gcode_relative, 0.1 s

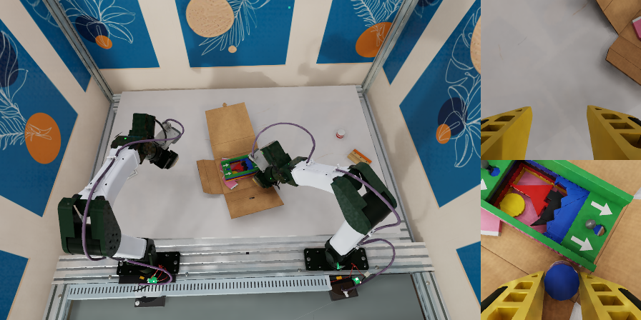R 298 -79 37, 37 36 -86, 70 -71 0, 30. L 340 258 135, 45 -12 -89, -56 -81 -17, 52. Camera -170 -9 956, 50 1 -86, -2 -100 -2

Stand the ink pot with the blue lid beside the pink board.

T1 G91 G1 X-0.3 Y-0.2 Z-1.3 A0.0 B0.0 C0.0 S18.8
T2 G91 G1 X0.0 Y0.0 Z0.0 A0.0 B0.0 C0.0 S52.1
